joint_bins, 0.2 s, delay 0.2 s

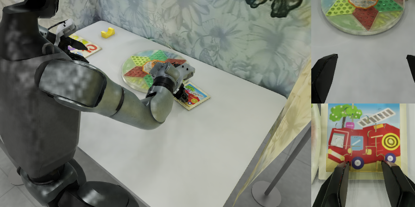R joints -55 -22 21 21 80 48 -56, 372 -130 17, 54 -12 -83, -22 -98 1, 36. L joints -3 39 34 -51 -17 75 -57, 234 187 127, 65 -48 -58, -59 -81 1, 81. Camera -156 -451 579, 55 46 -70, 64 -77 0

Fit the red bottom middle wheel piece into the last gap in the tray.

118 125 126 137 129 132 131 218 128 128 128 128 128 128 128 255
